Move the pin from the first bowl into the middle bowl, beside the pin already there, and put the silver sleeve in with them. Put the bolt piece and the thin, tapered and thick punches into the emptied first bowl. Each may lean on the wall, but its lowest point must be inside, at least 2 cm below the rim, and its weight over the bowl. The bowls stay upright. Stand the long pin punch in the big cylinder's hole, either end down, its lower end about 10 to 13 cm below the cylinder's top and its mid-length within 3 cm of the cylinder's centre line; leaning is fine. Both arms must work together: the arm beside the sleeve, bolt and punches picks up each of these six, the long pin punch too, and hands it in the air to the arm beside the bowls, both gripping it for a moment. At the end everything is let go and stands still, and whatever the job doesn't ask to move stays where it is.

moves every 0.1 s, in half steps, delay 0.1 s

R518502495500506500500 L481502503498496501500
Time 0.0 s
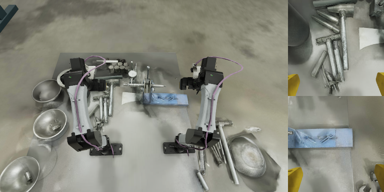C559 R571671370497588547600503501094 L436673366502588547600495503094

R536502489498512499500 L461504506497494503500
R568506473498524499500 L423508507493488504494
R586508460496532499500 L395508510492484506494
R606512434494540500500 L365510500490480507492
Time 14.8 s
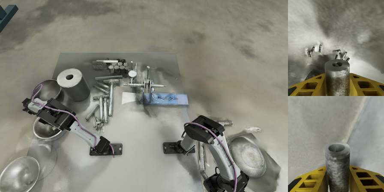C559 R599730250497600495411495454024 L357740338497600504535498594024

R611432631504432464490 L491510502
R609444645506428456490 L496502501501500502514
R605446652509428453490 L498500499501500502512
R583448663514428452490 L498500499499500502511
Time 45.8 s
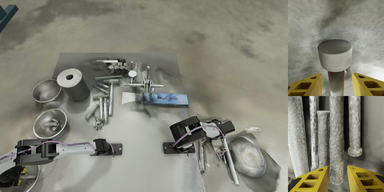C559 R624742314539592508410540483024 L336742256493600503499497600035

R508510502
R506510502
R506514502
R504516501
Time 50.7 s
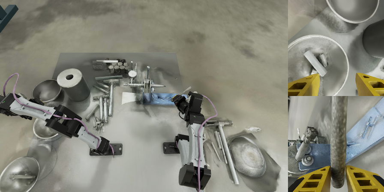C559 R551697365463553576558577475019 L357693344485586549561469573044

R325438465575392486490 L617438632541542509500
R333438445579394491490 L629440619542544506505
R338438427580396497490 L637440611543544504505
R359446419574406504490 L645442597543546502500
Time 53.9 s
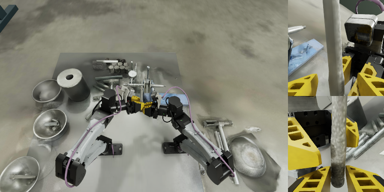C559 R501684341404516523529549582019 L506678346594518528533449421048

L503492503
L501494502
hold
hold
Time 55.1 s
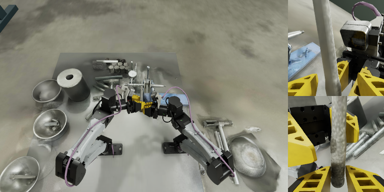C559 R501684341404517523529550582019 L507676346595516527532451419048

L495504505498498501460
L495504505498498501472
L498502499500502500483
L501502498500502500483
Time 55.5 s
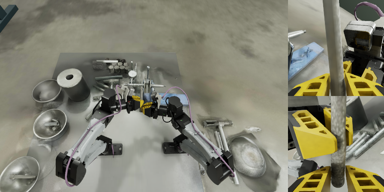C559 R501684340404516523528550582019 L506677347594517528533450420018

L501500498500502500483
hold
L501500498
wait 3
L501500498
R500498500500500500516
R500498500500500500516
R517496499500502500514
R534496497 L498494501
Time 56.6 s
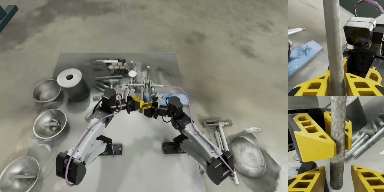C559 R501684341404516524529549582033 L507678346595518526532448421018

R564500516488516497500 L481490503
R583510531474526495500 L462486502504494501490
R598528565456546494500 L435480525501482504490
R604546587441560496500 L419472544500472506490
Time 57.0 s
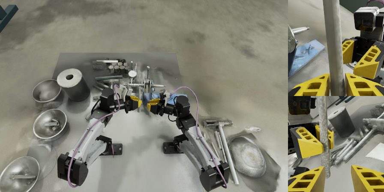C559 R515680349411516542544550574033 L501679348593519531536448423018

R615562593430570499500 L403464581497458510490
R628570592426576504500 L394466603496450513490
R645568576427584509500 L380474608491446516490
R655566562430586514500 L368484608488440520490
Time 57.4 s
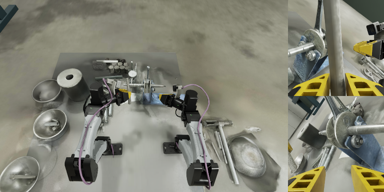C559 R533686365430530565565565540033 L486675362583524550554448435018

R661566539433588517500 L353488594486438521490
R666568522436588521500 L345490585486438521490
R667570497437590524500 L335496570484440520490
R666568478441590527500 L330500558482440520490
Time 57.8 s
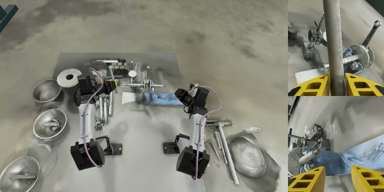C559 R562694375464548580566574486033 L462675379561535571576448461018

R662566456442590529500 L325504538478442519490
R659566439445590532500 L325504526478444519490
R648566417446592537500 L321506508476446518490
R636566401448592537500 L323510494475448516490
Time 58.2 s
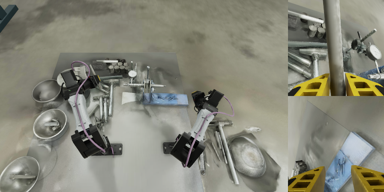C559 R592702370497565576539571441033 L432677386534548581587451493018

R621566380451592540500 L324514477473448513490
R610564367453592543500 L327516464473450513490
R592562349456594546500 L332518449472452511490
R576558341457594548500 L335518437470454510490
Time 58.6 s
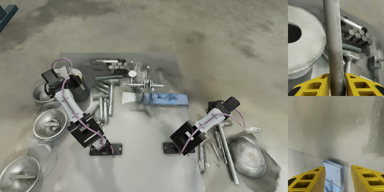C559 R619710350521582553486556418033 L399681382505561579586457527018

R552554330459594551500 L341520422469454508490
R535552325461594551500 L348522412467456505490
R510550318464594554500 L359526396468458503490
R490546314465594557500 L365528387466458501490
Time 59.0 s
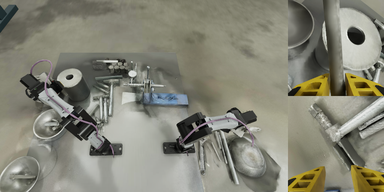C559 R631715327525592530443539428033 L376685372488570570578463550018

R466544324470588556500 L377530374467460499490
R450540338474582555500 L385530368466460497490
R441550377480566550500 L399532357467462493490
R441558409486552544500 L407532351467462491490
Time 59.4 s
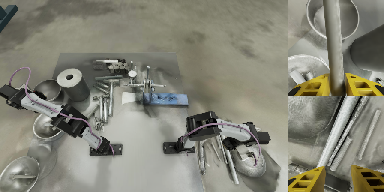C559 R633721298515599508410517459033 L354690352475580555564471571018

R446566447490532535500 L422534343468464489490
R450570471494520527500 L433536338466464486490
R454554487498512522500 L450536332467466484490
R460534495499508518500 L460538331468466481490
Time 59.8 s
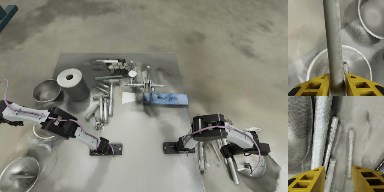C559 R630730289505600502404505474033 L337697323469588536543480588018

R468518497500506516500 L476538327471468479490
R465516499500506516500 L485540323471468477490
R463516500499506518500 L502540322472470473490
R461516499499506518500 L512540323473470472490
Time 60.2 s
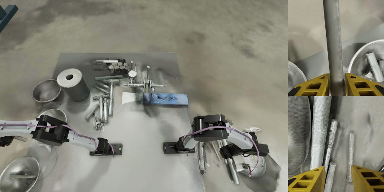C559 R631730288506600501404506475033 L331703299471593522527486595018

R465516500500504516500 L530540326475472470490
R468512502500502515500 L544542329476472468490
R479506500502502509500 L553538347480474467490
R489502501 L555534364482478468490
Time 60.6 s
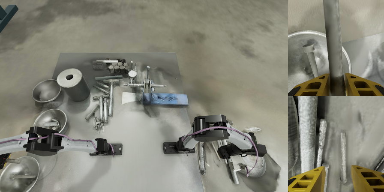C559 R627732288500600501403500476033 L333709270479597508509493599018

R496500501 L551526398487484473490
L550520425488488476490
L538510461491494481490
L526504482494498486490
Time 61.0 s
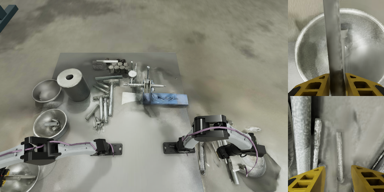C559 R626732288499600501403499477033 L338714253486599502499498600018

L519500493495500488490
L518502497497500489490
L518502497497498489490
L518504497497498489490
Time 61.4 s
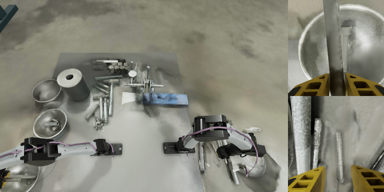C559 R626732288499600501403499477033 L338713252488599501499499600018

L515504498496498491490
L511502499498498493490
L506500500
hold
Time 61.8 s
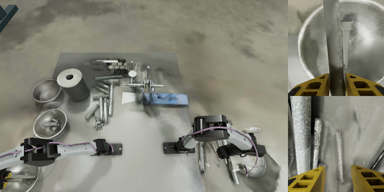C559 R626732288499600501403499477033 L340714251492600500499500600018

hold
hold
hold
R498518501500498500500 L498516499501500498490
R496534501500496500500 L496532499502500494490
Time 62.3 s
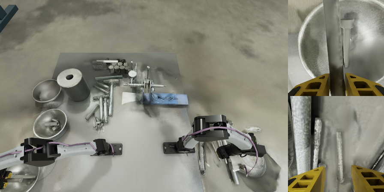C559 R626733288499600501403499477033 L341714251492600500499500600018

R496552501 L496562499505500489490
R502560501499494498500 L498590499506498485490
R511554499499496496500 L500598500506498485490
R515544498498496493500 L502594501505498489490
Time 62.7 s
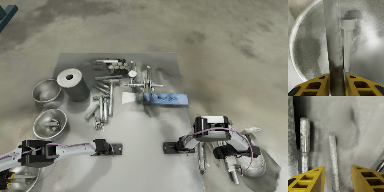C559 R623742289496600502403497476033 L341725251500600502499498600018

R518524497498496493500 L498570499
R515512498498496493500 L496552499
R511506499 L494538498
R506504500 L496536499
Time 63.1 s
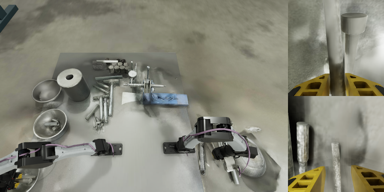C559 R624744288499600501403499476033 L341734251502600504498496600018

R504504499 L496524499
R502504499 L496514499
R502504501 L496508501499500502514
L498508501500500500511
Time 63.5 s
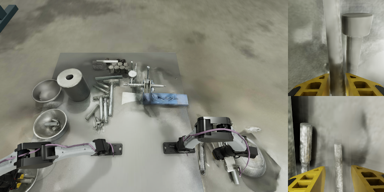C559 R625744288500600501403500475033 L341736251503600504498496600018

L498506499500500500510
L504506501
L504506501
L505508504
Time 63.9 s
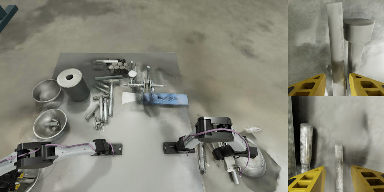C559 R625745288500600501403500475033 L340736251501600503498497600029

L506506502
L506506502
L504504501
L503504503
L503504503
L504504501
L504504501
L504502501
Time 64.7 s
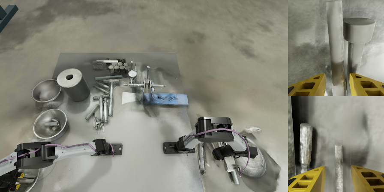C559 R625745288500600501403500475033 L340737251501600503498497600029

hold
hold
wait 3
R500500500502500501467 L500480500499500502500
R501498498502500501467 L500458500499500504500
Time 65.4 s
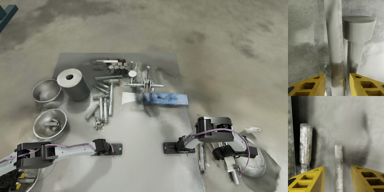C559 R625745288500600501403500475023 L341737251502600504498496600029

R501498498502500501487 L493420509498500508500
R500498500500500500491 L486380515496502515500
R499478502500500500491 L476366558500510523500
R500456500500500500491 L476370601506518524500
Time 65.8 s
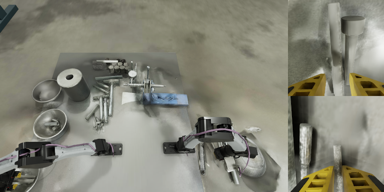C559 R625745288499600501403499475010 L340728252500600502499498600029

R504416507502496499491 L477382649513526529500
R513378514502492492491 L474388673519530535500
R505364555509470482491 L485398681523530536500
R489372597515450475491 L490406678525530536500
